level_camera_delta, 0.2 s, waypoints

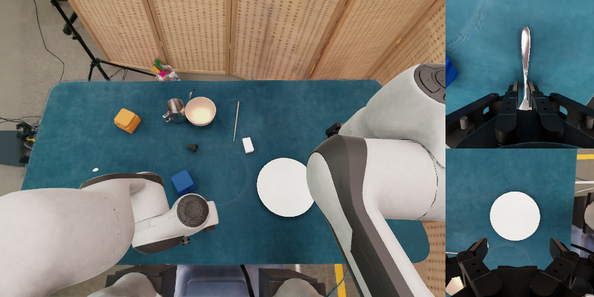R 241 546 166, 0 100 2, -4 2 -100, 85. L -140 848 61, -23 97 -2, 23 4 -97, 13. Camera 871, 0 93 36, 100 0 0

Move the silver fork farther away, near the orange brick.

L500500499500501500488
